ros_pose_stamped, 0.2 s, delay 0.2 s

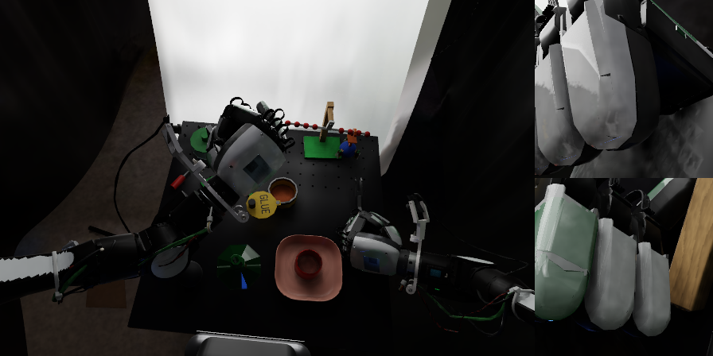R 476 -205 14, 64 8 -76, 13 -99 0, 17, tips 39 92 68, 39 50 73, 24 75 5, 40 72 -8, 55 71 -20. L 517 50 273, 88 7 -47, 32 -82 47, 64, tips 15 -117 83, 16 -28 86, 14 -73 18, 31 -74 7, 48 -74 -3. Camera 138 -16 740, 51 3 -86, 7 -100 1
right_pose: {position: {x: 0.4759, y: -0.2054, z: 0.0139}, orientation: {x: -0.937, y: -0.063, z: -0.343, w: 0.021}}
right_gripper: {position: 0.0168}
right_thumb: {thumb_x: 0.0390, thumb_y: 0.0925, thumb_z: 0.0683}
right_index: {index_x: 0.0394, index_y: 0.0504, index_z: 0.0730}
right_middle: {middle_x: 0.0241, middle_y: 0.0747, middle_z: 0.0054}
right_ring: {ring_x: 0.0399, ring_y: 0.0722, ring_z: -0.0078}
right_little: {little_x: 0.0552, little_y: 0.0705, little_z: -0.0196}
left_pose: {position: {x: 0.5171, y: 0.0504, z: 0.2730}, orientation: {x: 0.813, y: 0.271, z: 0.501, w: 0.125}}
left_gripper: {position: 0.0636}
left_thumb: {thumb_x: 0.0153, thumb_y: -0.1165, thumb_z: 0.0826}
left_index: {index_x: 0.0158, index_y: -0.0276, index_z: 0.0858}
left_middle: {middle_x: 0.0143, middle_y: -0.0732, middle_z: 0.0177}
left_ring: {ring_x: 0.0308, ring_y: -0.0735, ring_z: 0.0073}
left_little: {little_x: 0.0478, little_y: -0.0737, little_z: -0.0029}

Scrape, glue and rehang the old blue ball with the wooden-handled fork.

right_pose: {position: {x: 0.4794, y: -0.2056, z: 0.0306}, orientation: {x: -0.942, y: -0.059, z: -0.329, w: 0.019}}
right_gripper: {position: 0.0000}
left_pose: {position: {x: 0.5170, y: 0.0504, z: 0.2730}, orientation: {x: 0.813, y: 0.271, z: 0.500, w: 0.124}}
left_gripper: {position: 0.0695}
left_thumb: {thumb_x: 0.0155, thumb_y: -0.1158, thumb_z: 0.0826}
left_index: {index_x: 0.0159, index_y: -0.0282, index_z: 0.0857}
